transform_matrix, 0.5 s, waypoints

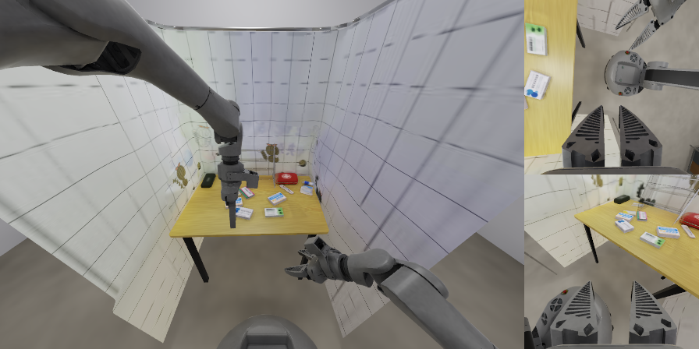R 371 -107 130, 45 46 -77, 72 -69 0, 91. L 434 141 304, -22 4 -98, -97 -15 21, 36. Base. Head 0 33. Camera 50 25 769, 84 1 -54, 1 -100 0
right matrix: 0.530 0.721 0.445 0.371 0.553 -0.693 0.463 -0.107 0.642 0.001 -0.767 0.130; gripper: 0.091
left matrix: 0.137 -0.966 -0.217 0.434 -0.988 -0.149 0.037 0.141 -0.068 0.210 -0.975 0.304; gripper: 0.036
base: 0.000 0.000 0.000
head: 0.000 0.574

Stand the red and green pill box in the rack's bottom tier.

right matrix: 0.531 0.721 0.445 0.371 0.554 -0.693 0.462 -0.107 0.641 0.001 -0.767 0.130; gripper: 0.092
left matrix: 0.135 -0.967 -0.217 0.434 -0.989 -0.146 0.035 0.141 -0.066 0.209 -0.976 0.304
base: 0.023 0.008 0.000
